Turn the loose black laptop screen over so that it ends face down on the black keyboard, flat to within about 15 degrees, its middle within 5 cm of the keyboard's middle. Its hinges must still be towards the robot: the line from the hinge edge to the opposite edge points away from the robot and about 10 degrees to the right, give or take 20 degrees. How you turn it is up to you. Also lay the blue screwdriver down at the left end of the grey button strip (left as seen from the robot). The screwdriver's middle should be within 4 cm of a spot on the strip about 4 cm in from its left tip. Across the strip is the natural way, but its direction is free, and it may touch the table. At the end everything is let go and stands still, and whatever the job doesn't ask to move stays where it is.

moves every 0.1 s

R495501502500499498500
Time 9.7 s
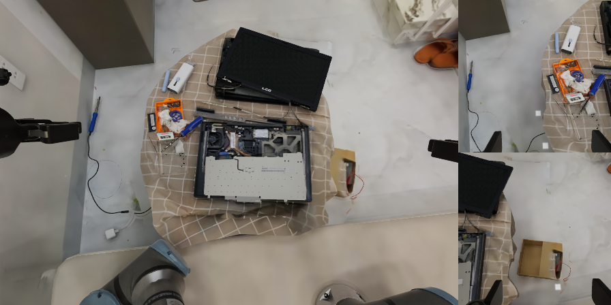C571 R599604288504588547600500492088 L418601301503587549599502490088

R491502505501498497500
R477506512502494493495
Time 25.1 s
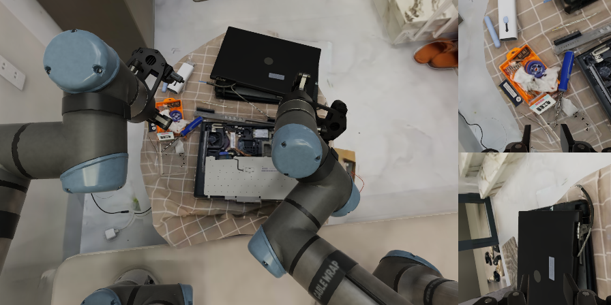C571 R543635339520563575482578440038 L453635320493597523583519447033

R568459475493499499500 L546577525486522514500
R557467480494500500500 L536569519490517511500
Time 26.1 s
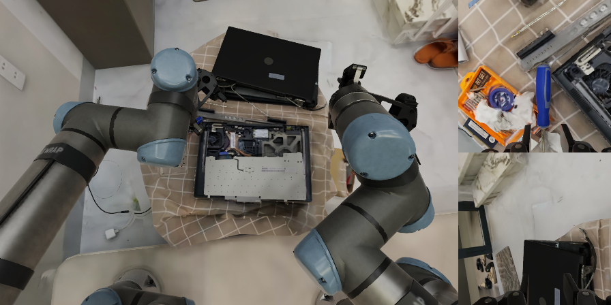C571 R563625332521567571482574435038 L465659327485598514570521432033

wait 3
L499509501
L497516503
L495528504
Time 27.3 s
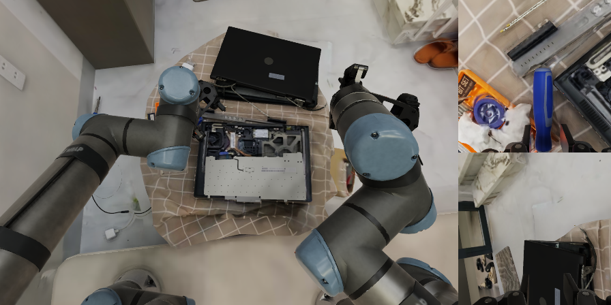C571 R563624332520567571482574435038 L463673328485598514569521431033

L497510501500500500467
L498506501500500500467
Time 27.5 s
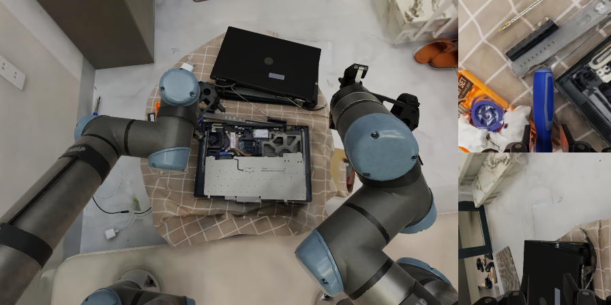C571 R563624332520567571482574435038 L463674328485598514569521431027

L499503500
L499502500500499500479
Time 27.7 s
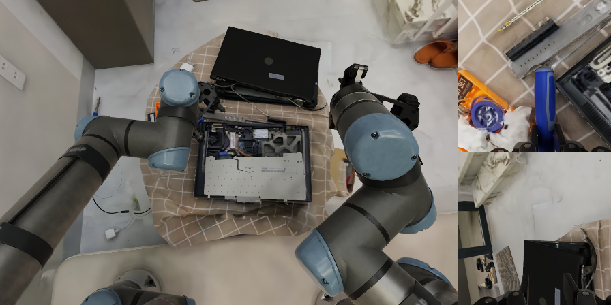C571 R563624332520567571482574435038 L463674329485598515569521431020

L499501500500499500480
L499497500500499500480
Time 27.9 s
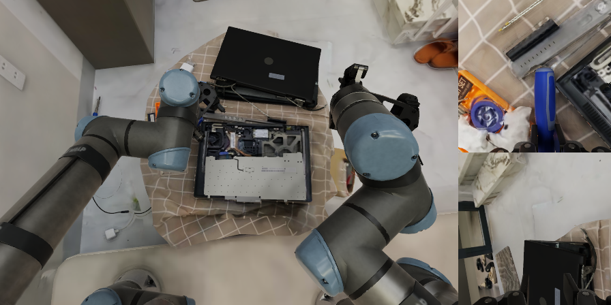C571 R563624332520567571482574435038 L463674329485598515569521431020

L499493500500500500480
L500487501
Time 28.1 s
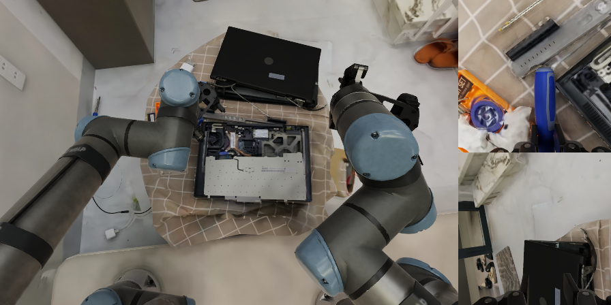C571 R563624332520567571482574435038 L463674328485598514569521431020

L501480502
L503477505
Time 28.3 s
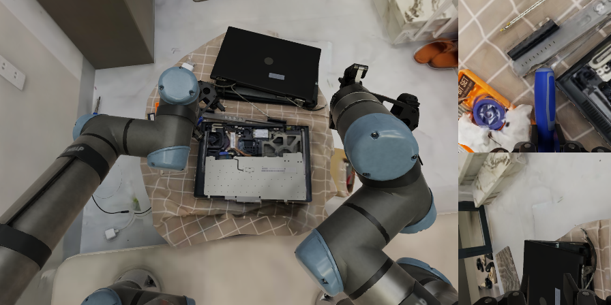C571 R563624332520567571482574435038 L463672329485598514569521431020

L505477507
L506481507
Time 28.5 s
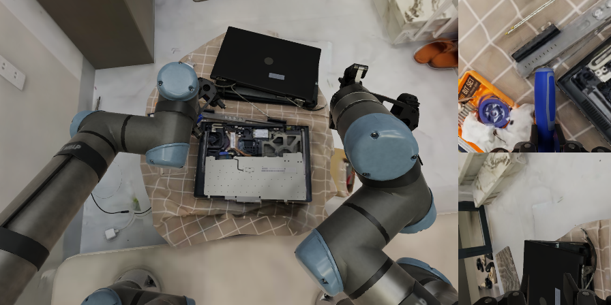C571 R563624332520567571482574435038 L463670329485598514569521430020

L506485507
L504490506
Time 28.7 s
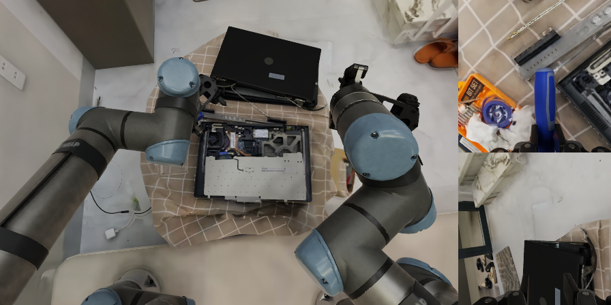C571 R563624332520567571482574435038 L464668330485598514569521430020

L503494504
L501496503
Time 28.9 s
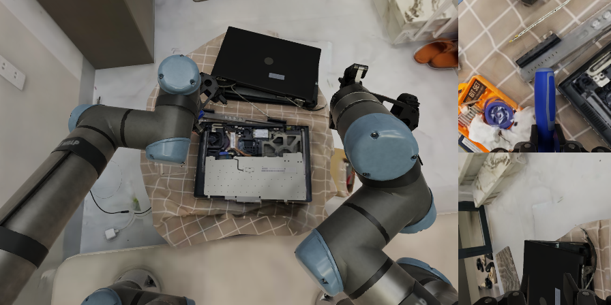C571 R563624332520567571482574435038 L465667330485598514569521430020

L501498502
L500498501
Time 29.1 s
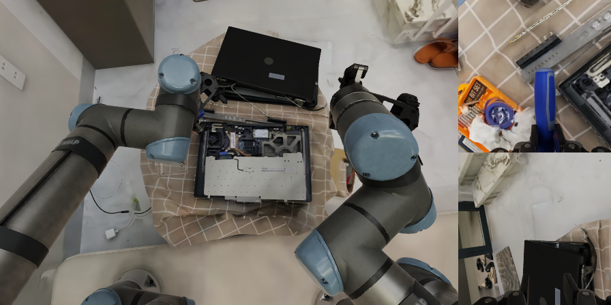C571 R563624332520567571482574435038 L465667331485598514569521430020

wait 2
L503498506499494499490
L506498511497489497490
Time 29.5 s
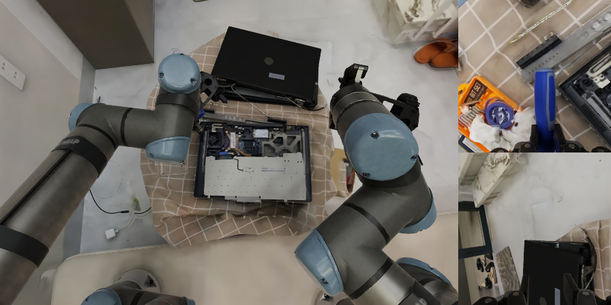C571 R563624332520567571482574435038 L465667331485598514570520431020

L513498522493477495490
L519498532490467492490
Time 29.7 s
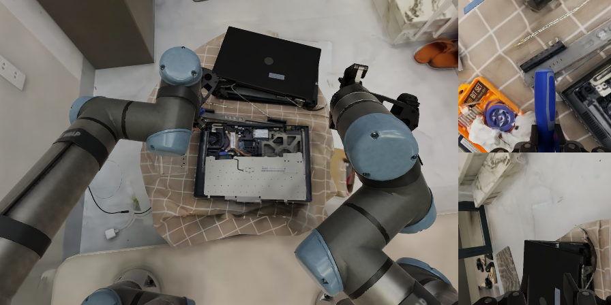C571 R563624332520567571482574435038 L466667333486598511575518436020

L523499540487458490490
L526500545486453489490
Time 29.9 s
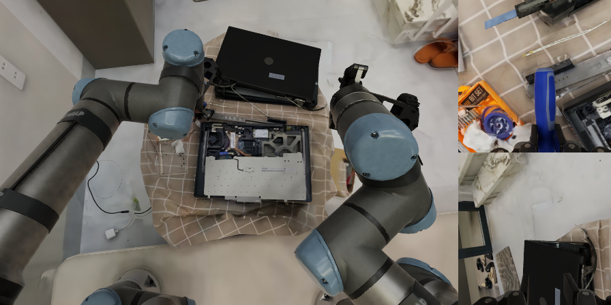C571 R563624332520567571482574435038 L469667338489599504585511449020

L525504544487457490490
L524508542489463492490
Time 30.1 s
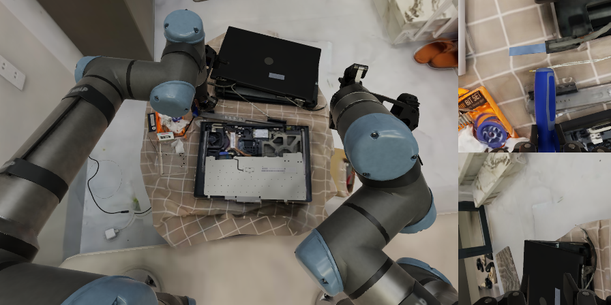C571 R563624332520567571482574435038 L472667343493600496594505466020

L519513534492475495490
L514517527495484497490
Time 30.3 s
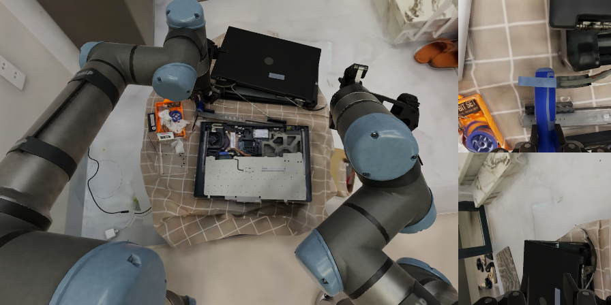C571 R563624332520567571482574435038 L475668347497600492597501477020

L509516518497491498490
L505514511499496499490
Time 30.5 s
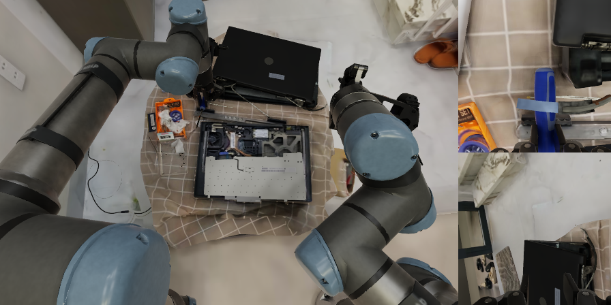C571 R563624332520567571482574435038 L476670350498599490598500482020

L503510506500498500518
L501507504500499500518
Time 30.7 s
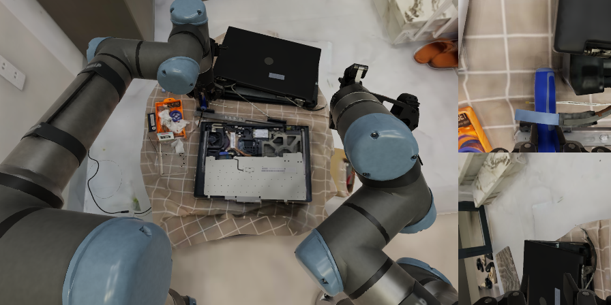C571 R563624332520567571482574435038 L477672351498599490598500482020

L501504502500499500518
L500502501500500500518
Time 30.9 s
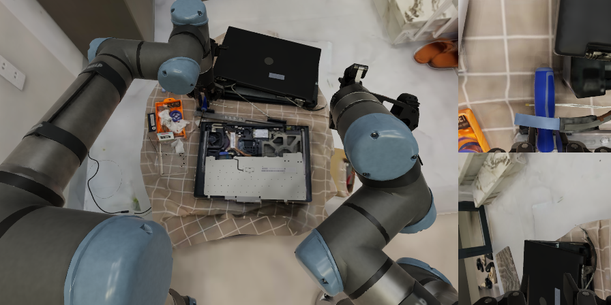C571 R563624332520567571482574435038 L477672351498599490599500483031

L500494500500500500514
L499487500
